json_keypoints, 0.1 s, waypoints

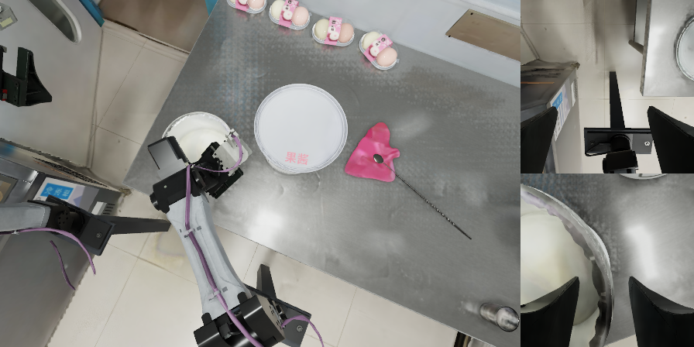R 298 -48 131, 60 -22 -77, -44 -89 -9, 47. L 275 357 307, 47 1 -88, 1 -100 -1, 87. Camera 208 -192 824, 17 7 -98, 40 -92 0
{"right": {"points": [226.3, -22.0, 223.4, 313.1, -18.0, 134.1, 283.2, -78.2, 127.9]}, "left": {"points": [218.5, 355.9, 412.9, 275.4, 303.9, 306.5, 274.3, 410.8, 307.4]}}

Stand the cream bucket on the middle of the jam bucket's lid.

{"right": {"points": [227.3, -28.1, 208.8, 312.6, -22.9, 118.0, 283.4, -84.0, 112.4]}, "left": {"points": [218.4, 355.8, 413.1, 275.4, 303.8, 306.7, 274.2, 410.8, 307.6]}}
